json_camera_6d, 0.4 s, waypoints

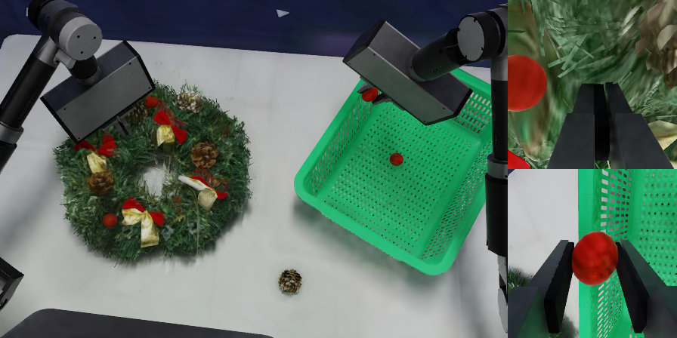R 180 -116 921, -20 8 98, 80 59 11, 21. L -214 -58 1014, 16 49 86, 77 -60 20, 0. Camera 974, 0 -38 -92
{"right": {"position": [0.180, -0.116, 0.921], "rotation": [0.564, -0.806, 0.180, 0.802, 0.586, 0.112], "gripper": 0.021}, "left": {"position": [-0.214, -0.058, 1.014], "rotation": [-0.612, -0.633, 0.474, 0.774, -0.602, 0.197], "gripper": 0.000}}

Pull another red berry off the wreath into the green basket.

{"right": {"position": [0.258, -0.071, 1.024], "rotation": [0.554, -0.814, 0.175, 0.825, 0.565, 0.018], "gripper": 0.000}, "left": {"position": [-0.216, -0.055, 1.015], "rotation": [-0.611, -0.633, 0.476, 0.777, -0.597, 0.203], "gripper": 0.000}}
